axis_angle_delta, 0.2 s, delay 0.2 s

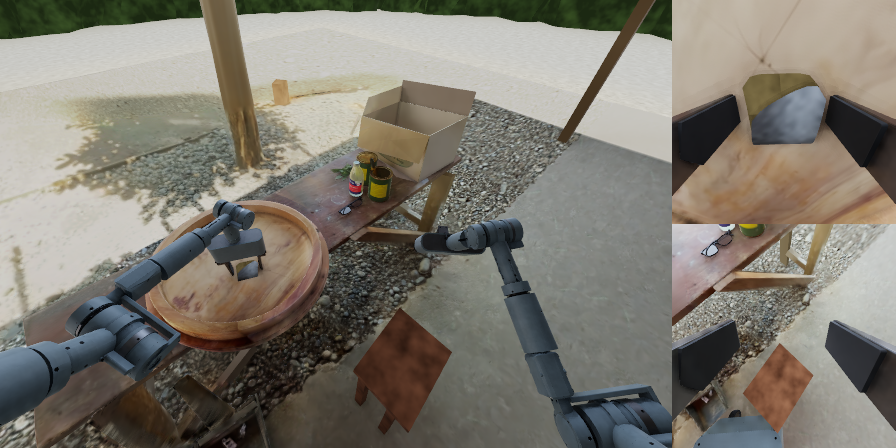R 703 -300 216, 58 -4 -82, -8 -100 0, 88. L 717 305 105, 14 4 -99, 27 -96 0, 88. Base. Camera 121 1 909, 71 0 -71, 0 -100 0

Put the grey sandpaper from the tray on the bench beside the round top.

right position: 0.0 0.1 0.1; rotation: 0.00 -0.89 0.46 0.1; gripper: 8.8
left position: 0.0 -0.1 -0.3; rotation: 0.16 -0.66 0.73 0.3; gripper: 8.3
base: 0.0 0.0 0.0
